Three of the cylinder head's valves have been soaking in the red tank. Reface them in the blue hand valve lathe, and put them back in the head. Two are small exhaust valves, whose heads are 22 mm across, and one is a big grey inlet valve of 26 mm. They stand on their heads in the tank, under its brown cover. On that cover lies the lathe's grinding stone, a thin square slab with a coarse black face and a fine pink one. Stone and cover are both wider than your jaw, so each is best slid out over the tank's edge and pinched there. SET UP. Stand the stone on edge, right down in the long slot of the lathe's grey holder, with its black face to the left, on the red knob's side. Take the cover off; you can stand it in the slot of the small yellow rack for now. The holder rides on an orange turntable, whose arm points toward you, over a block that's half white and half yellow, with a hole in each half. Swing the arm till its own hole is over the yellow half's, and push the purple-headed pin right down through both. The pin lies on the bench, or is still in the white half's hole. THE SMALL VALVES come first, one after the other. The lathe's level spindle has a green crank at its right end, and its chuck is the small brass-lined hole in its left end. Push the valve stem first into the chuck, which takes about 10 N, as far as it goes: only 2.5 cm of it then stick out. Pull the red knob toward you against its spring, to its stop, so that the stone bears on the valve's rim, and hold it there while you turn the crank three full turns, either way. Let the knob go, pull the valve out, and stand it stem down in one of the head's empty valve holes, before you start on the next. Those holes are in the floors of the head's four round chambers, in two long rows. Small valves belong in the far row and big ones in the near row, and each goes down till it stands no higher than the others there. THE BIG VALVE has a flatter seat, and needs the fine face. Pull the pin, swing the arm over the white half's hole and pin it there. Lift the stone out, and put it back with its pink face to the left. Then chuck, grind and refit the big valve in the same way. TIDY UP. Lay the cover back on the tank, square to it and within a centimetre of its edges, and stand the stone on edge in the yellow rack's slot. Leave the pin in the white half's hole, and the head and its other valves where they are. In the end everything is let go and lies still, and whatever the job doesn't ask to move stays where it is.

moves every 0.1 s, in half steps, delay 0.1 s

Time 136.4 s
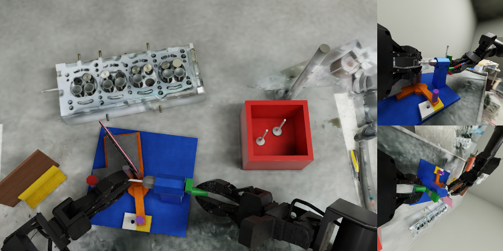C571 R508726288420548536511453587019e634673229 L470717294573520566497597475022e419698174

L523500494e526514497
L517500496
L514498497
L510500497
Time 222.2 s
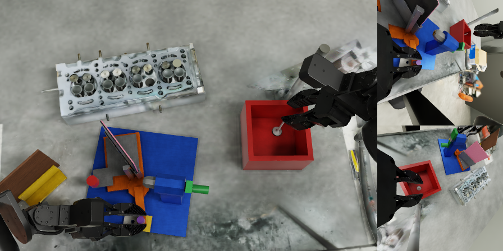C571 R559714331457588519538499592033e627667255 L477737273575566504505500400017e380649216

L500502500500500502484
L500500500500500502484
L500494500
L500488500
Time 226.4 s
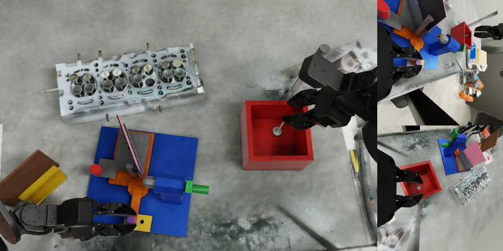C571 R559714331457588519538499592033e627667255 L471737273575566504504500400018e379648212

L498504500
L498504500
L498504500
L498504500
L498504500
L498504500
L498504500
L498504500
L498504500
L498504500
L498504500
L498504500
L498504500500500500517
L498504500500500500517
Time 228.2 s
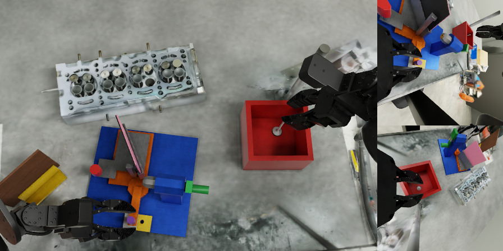C571 R559714331457588519538499592033e627667255 L470738273575566504505500400033e379648212

hold
hold
L486486499
L474476499
L459450508506504505500
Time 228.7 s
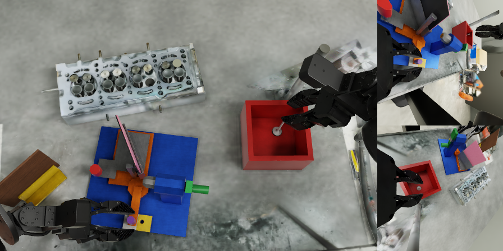C571 R559714331457588519538499592033e627667255 L468736272575566503504499400033e379647209

L451428511511510511500
L474410536527528527500
L503402551538546540500
L522400565538558542500
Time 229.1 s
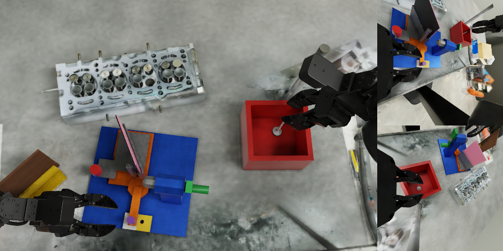C571 R559714331457588519538499592033e627667255 L462720276562578499483513402033e379644210

L519412572532562543500
L517422592524566539500
L513428608518570536500
L510450620518568536500e568492658
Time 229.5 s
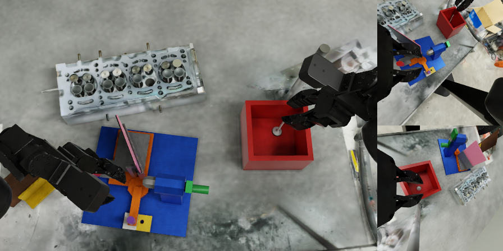C571 R559714331457588519538499592033e627667255 L465705292533594489434515427033e385640235

L512468622520564536500e582498641
L517500594522550536500
L515522570526536539500
L509518531514518524500
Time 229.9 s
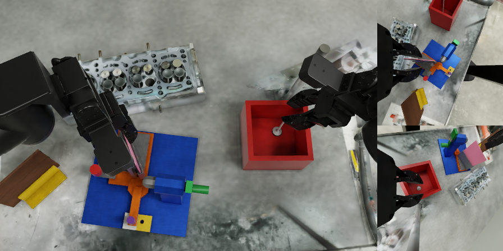C571 R559714331457588519538499592033e627667255 L467703312502600499409501459033e397639257

L503506506503506506500
L496500504
hold
hold
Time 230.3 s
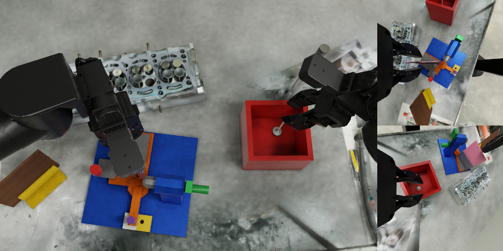C571 R559714331457588519538499592033e627667255 L468704313499600500408499462033e401639261

hold
L498518502
L500538502
L500546498498498500500
L500542496
L502528498
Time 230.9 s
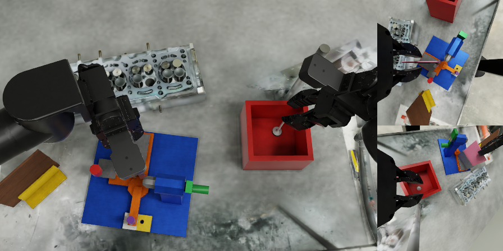C571 R559714331457588519538499592033e627667255 L467711314499600501408499461033e401640261

L502518498
L502508498
L502504498e500492500
L502502500500500500467e500490500
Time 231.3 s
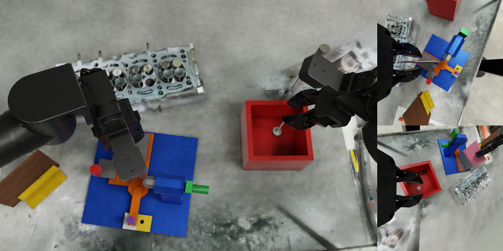C571 R559714331457588519538499592033e627667255 L467714313499600500408499461033e401641261

L502498500500500500467
L504500498500500498477
L502500498500500500495
hold
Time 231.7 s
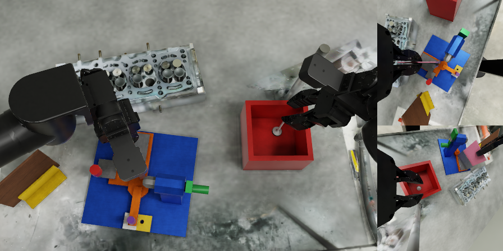C571 R559714331457588519538499592033e627667255 L468714314499600501408500461005e401640261

hold
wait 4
L500488500
L500476500
L500458502
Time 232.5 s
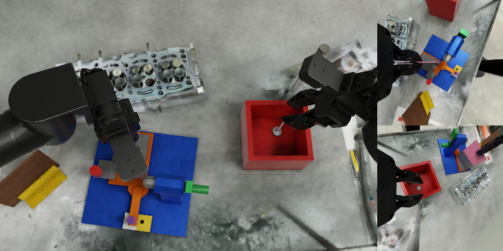C571 R559714331457588519538499592033e627667255 L468712313499600500408499461005e401639261

L500444502
L500430502
L500424502
L499412506504502498496
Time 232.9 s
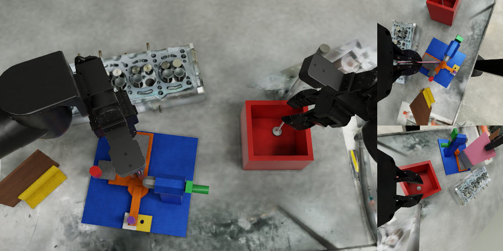C571 R559714331457588519538499592033e627667255 L468699313499600499408499461005e400634260

L501404508508506499496e501448492
L504430519528528497496e488458479
L505462527547550497496
L508484521550562499496
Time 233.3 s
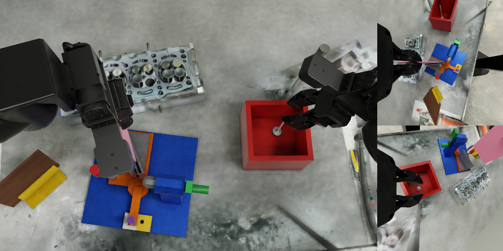C571 R559714331457588519538499592033e627667255 L468686316502598518402505481005e398629257

L512488521552566499496
L510490519554564505496
L508492517553562513496
L511490511550564521496
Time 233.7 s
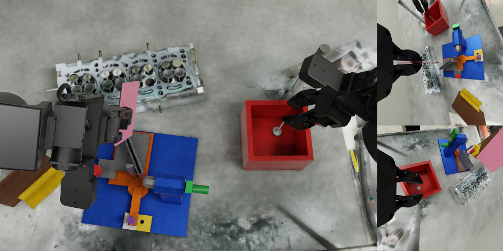C571 R559714331457588519538499592033e627667255 L470684321514584552405497530005e392631250

L509490511550562527496
L509492507545562537496e491520489
L508496503538560544496e496518498
L510496501529560549496
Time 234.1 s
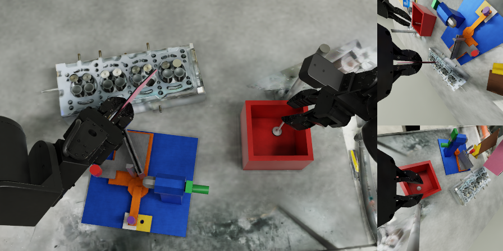C571 R559714331457588519538499592033e627667255 L471682324522568570433458562005e390633247

L508496497525560555496
L505496492514560556496
L503498486504560559496
L498502482494564564496
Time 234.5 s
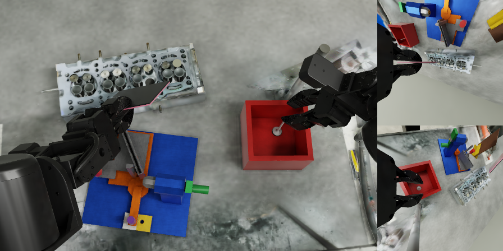C571 R559714331457588519538499592033e627667255 L472682324525570567483435574005e391629247

L494506475487570567496e505412474
L485508472477574572496e509410473
L473512469470576573496e520418486
L466508478467574565496e528434501
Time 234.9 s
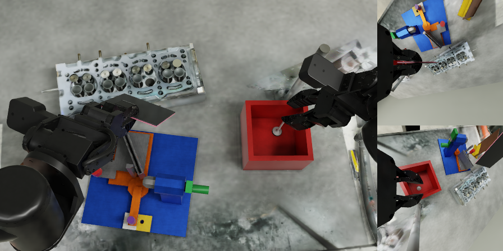C571 R559714331457588519538499592033e627667255 L474684318521587545546451574005e393617246

L468504483464568555496
L477502488465562545496
L483504488466558539496
L489526493475540526496
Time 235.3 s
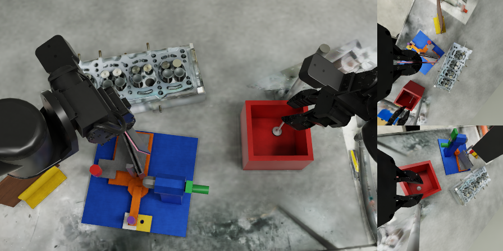C571 R559714331457588519538499592033e627667255 L470685312502599514588492547005e401608251

L494546499486520515496e539482530
L492556497493508507496e528482517
L492552501
L492538501
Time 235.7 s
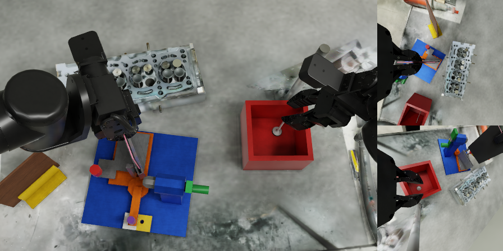C571 R559714331457588519538499592033e627667255 L469695313498600508592499539005e407606256

L496528498
L498512500e510490501
L498504500e508486499
L496498502
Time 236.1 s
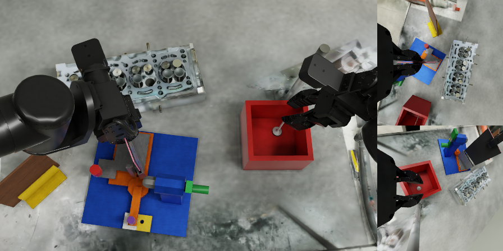C571 R559714331457588519538499592033e627667255 L469699312497600508592500538005e408607257

hold
hold
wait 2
R500500500500500500484 L494502499
R502500500500500500484 L490504497500498500496
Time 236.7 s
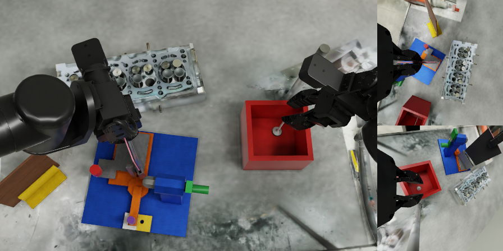C571 R559714331457588519538499592030e627667255 L469699312497600508592500539005e408606257

R500518500500500502488 L490510497
R498536498 L494514499
R499550494 L498516500e514484501
R496552496 L502516498e518480502
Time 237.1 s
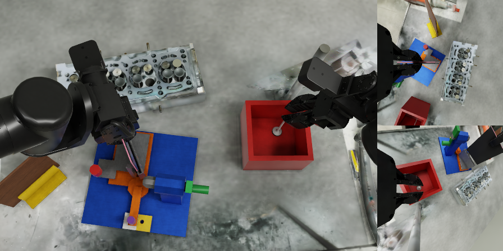C571 R559719331457588519538499592018e627669253 L468702312498600507592499539005e408606257

R498552498 L500510496
R500552498 L503512492
R500534496498500500482 L500514498494500499496
R500514496498500500482 L497514506490500497496e515498512
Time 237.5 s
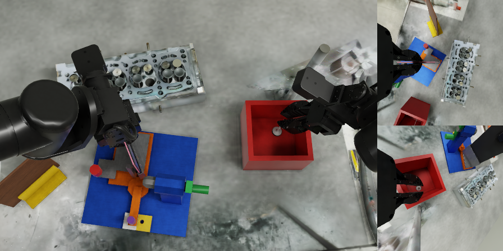C571 R559728331457588519538499592011e627672251 L469703311498600507592500539005e411604258

R498502500500500500490 L495514510490498495496e515498512
L493514509490498497496
L495508506494500497496
L498504502
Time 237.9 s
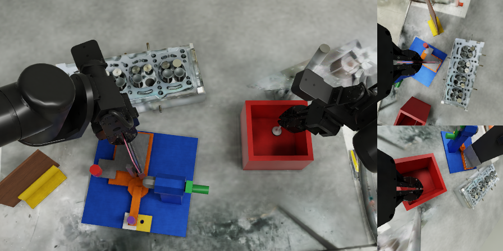C571 R559728331456588519538499592005e627672251 L468706313500600500592500540005e413605260

hold
hold
hold
L500516500
L500532500
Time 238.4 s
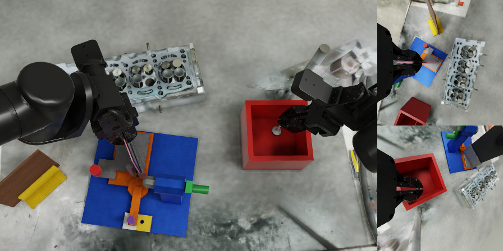C571 R559728331456588519538499592005e627672251 L468706313501600501592499539005e413606261

L500536498
L500532498
L500524498e517492508
L500518498e519488506
